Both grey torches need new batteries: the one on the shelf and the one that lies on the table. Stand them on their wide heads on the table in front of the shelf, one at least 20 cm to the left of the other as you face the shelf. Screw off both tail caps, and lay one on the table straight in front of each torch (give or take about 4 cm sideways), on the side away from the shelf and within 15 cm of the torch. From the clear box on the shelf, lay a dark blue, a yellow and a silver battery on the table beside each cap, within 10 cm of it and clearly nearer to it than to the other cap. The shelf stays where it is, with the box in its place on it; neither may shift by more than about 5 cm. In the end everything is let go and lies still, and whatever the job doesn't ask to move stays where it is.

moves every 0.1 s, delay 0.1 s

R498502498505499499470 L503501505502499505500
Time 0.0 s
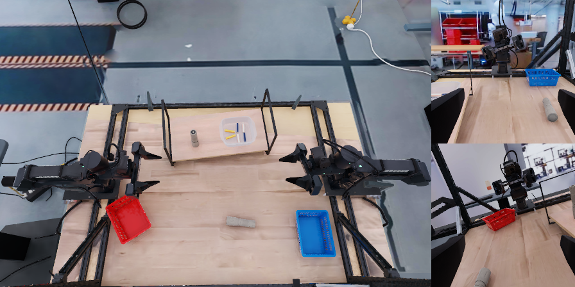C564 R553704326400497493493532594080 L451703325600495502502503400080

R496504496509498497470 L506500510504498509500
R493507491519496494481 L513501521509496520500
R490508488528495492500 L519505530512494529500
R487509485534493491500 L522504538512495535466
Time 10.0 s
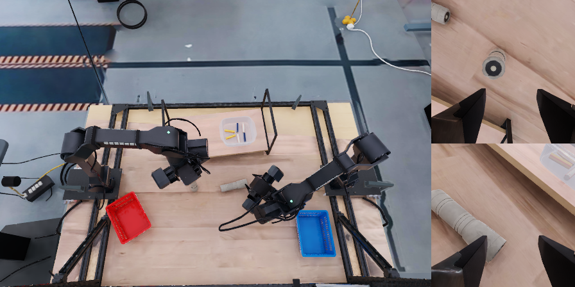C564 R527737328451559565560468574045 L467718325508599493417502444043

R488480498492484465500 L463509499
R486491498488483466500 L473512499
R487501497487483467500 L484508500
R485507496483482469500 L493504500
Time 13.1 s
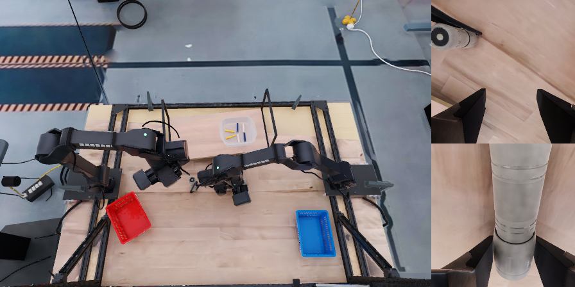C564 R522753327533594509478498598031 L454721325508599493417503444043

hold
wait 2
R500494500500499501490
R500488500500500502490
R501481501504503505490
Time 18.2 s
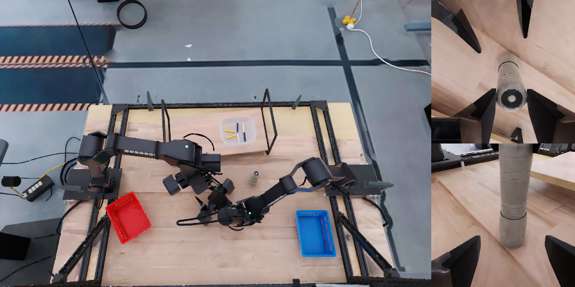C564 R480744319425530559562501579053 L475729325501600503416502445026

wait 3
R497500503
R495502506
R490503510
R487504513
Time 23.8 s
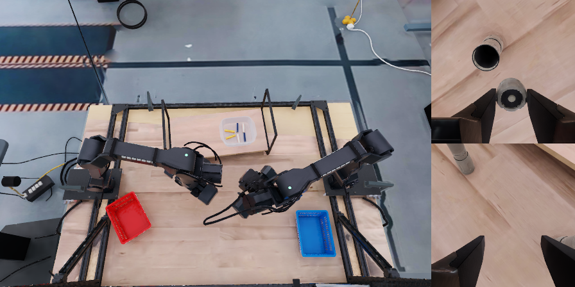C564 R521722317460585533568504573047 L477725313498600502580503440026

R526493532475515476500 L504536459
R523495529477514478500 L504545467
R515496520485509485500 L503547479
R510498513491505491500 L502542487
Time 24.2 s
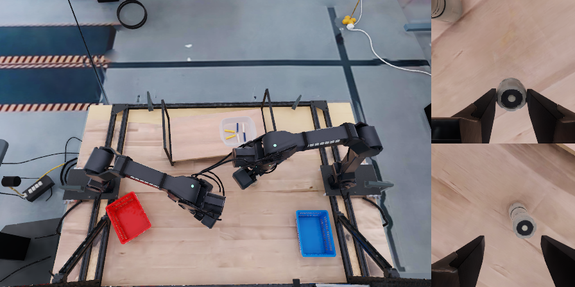C564 R531719330495600507583500556047 L479740298498600501580502440026

R504500505496502496500 L501531495
L501522498
L500513500
L500507500
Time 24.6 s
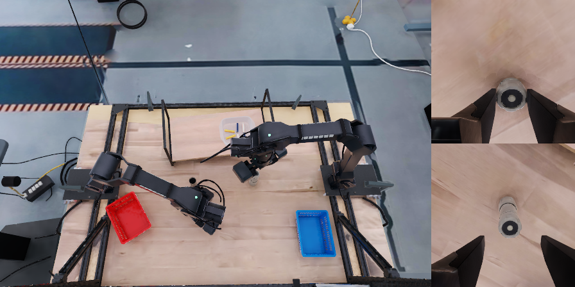C564 R532719332501600501584499554047 L479752296498600501580502440026

L500503500
L499502500
hold
hold
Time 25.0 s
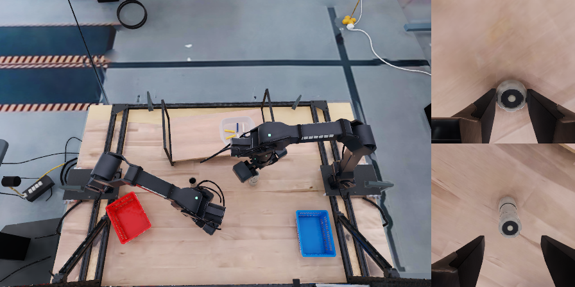C564 R532719332501600501584499554047 L479753296498600501580502440026

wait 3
R501505499 L500500501500500500517
R501509499 L500500501500500500517
R500516499 L501495501500501500515
R500520498500499500500 L502490501501501499500
R500518499 L508481504506503492515
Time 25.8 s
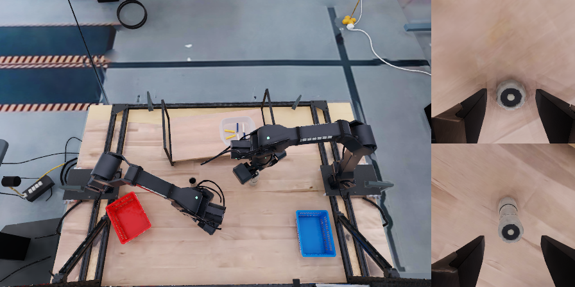C564 R532724332501600501584499554047 L479752296499600501580502440041

R500514500 L513475507511505486514
R500509500 L522472511517508479508
R500507500 L528471513521509475500
R500503500500500500460 L532477516525508473500
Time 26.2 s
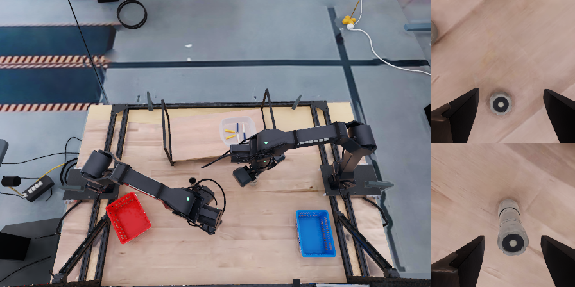C564 R533729331501600501584499554047 L487741300525594522573497432055

R500501500500500500460 L534482517526506473500
R500500500500500500467 L538491519527502473500
R499500500500500500476 L541500521528498474500
R500500501500500500476 L545506523526495477500
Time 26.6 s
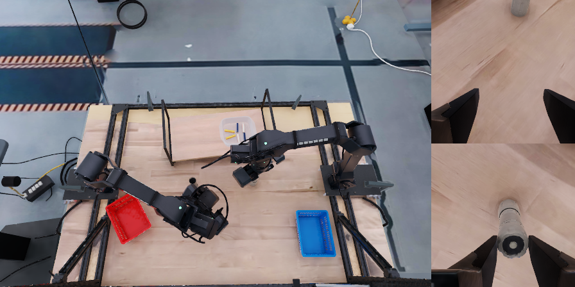C564 R533729331501600501584499555025 L500737307554570547568498426055

R500500501500500500476 L547508524523494479500
L547510526517495484500
L546511526512495489500
L539510524506497494500
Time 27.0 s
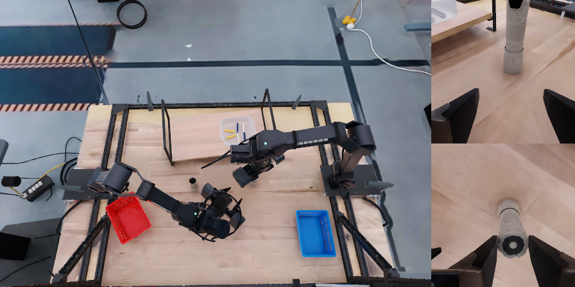C564 R532729331501600501584499555025 L518742317564537567572502430055

L530509521503498497500
L518506514
L510504508
L504502503
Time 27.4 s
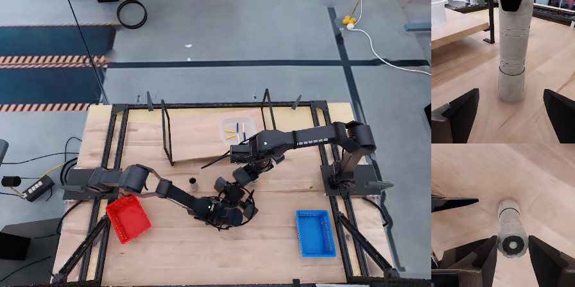C564 R532729331501600501584499555025 L528745325563532570574502433055

hold
hold
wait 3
L504502504
L508504509
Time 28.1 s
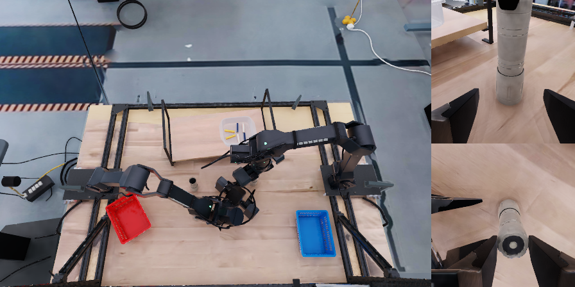C564 R532729331501600501584499555025 L529746325564532570574502432055

L512505512501500500495
L514506514500500500495
L512504512
L509504509
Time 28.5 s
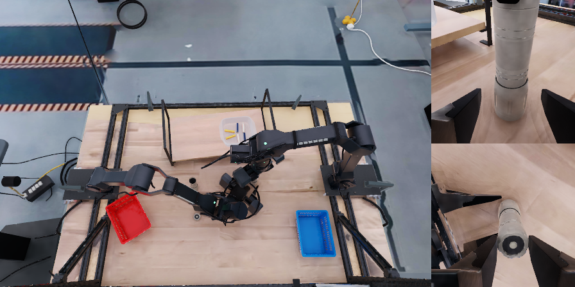C564 R532729331501600501584499555025 L534748330563532570574502433051

L504501504501500500460
L501500501500501500460
L500500500500500500462
L500500500500500500469
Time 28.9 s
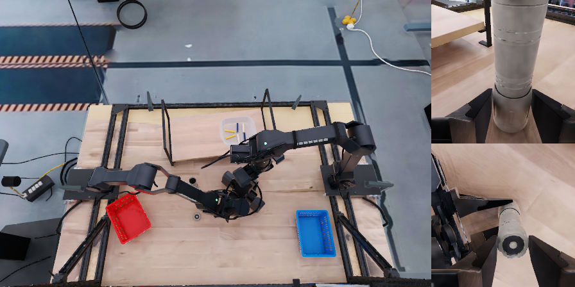C564 R532729331501600501584499555025 L535748332564532570574502432031

L500501500500500500469
L500500499500500500469
R501500500500492500490
R500500500501483500490
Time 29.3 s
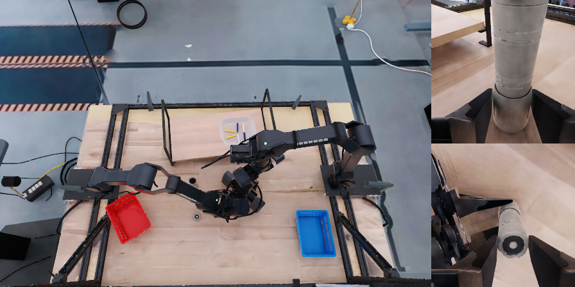C564 R532729331501600501583499556025 L535748332563532570574502433031

R500500500501467500490
R500499499501456500490
R500499500502451500490
R499499500502451500490
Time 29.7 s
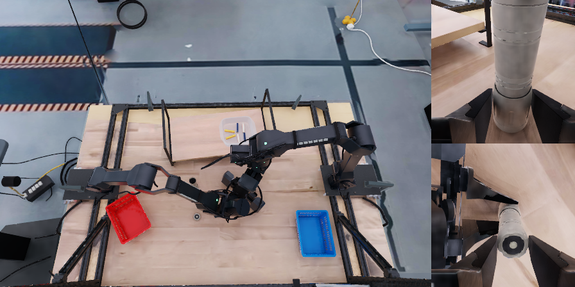C564 R532729330500600502547499588025 L536748332563532570574502433031

R499499500502451500490
R500499500502451500490
R500499500501451500490
R500498500501451500490
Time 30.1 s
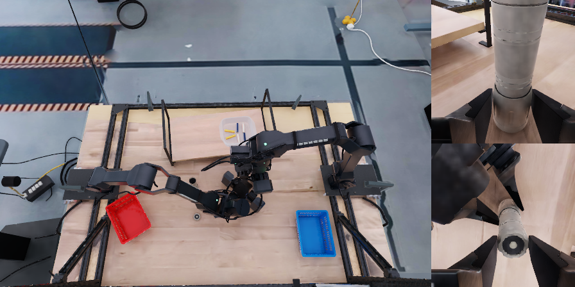C564 R533729329499600502481498598025 L535748331563532571574502433031

R500495499501454500490
R501493499502457500490
R500491500501470501490
R500494500500480500490
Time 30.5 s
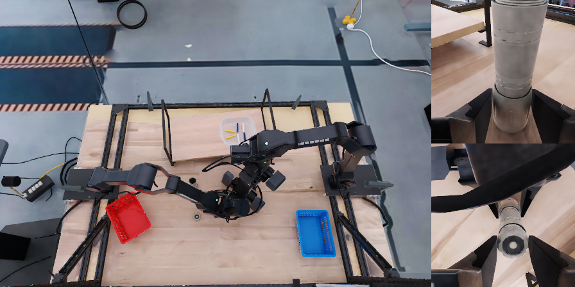C564 R534727328499600502427498569025 L535748331563532570574502433031

R500497500500492500490
hold
hold
hold
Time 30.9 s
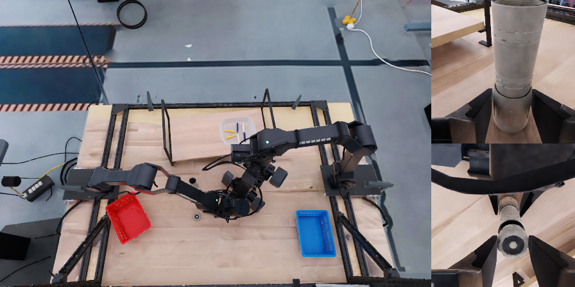C564 R534726328498600501420498560025 L535748331563532570574502433031

hold
L500500500500500499523
L500500500500500500523
L496499496500500500520
L492496493
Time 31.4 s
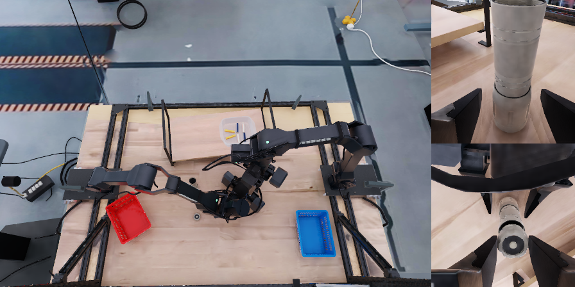C564 R534726328498600501420498560025 L535748331564532570574502432051

L482490485500501500500
L474486480499502501500
L467473483499504502500
L463463489498506503500
